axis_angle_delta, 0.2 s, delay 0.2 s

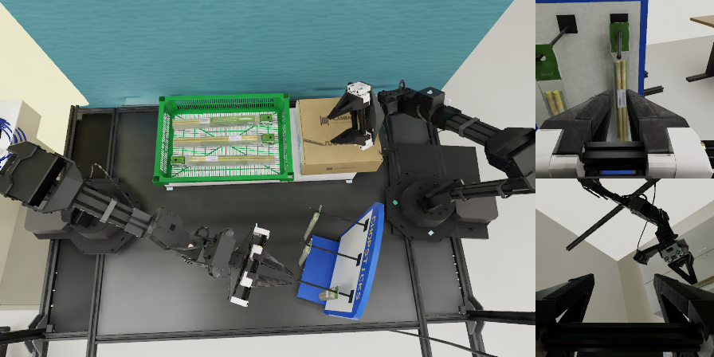R 120 -164 292, -41 91 12, -60 -17 -78, 56. L -204 -41 288, -34 -94 0, -94 34 -1, 12. Camera -251 1 1032, 33 -1 -95, -4 -100 0

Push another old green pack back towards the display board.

right position: -0.1 -0.1 0.9; rotation: -0.38 0.92 0.14 30.8
left position: 5.9 0.2 -0.3; rotation: 0.33 -0.17 0.93 0.9; gripper: 1.1
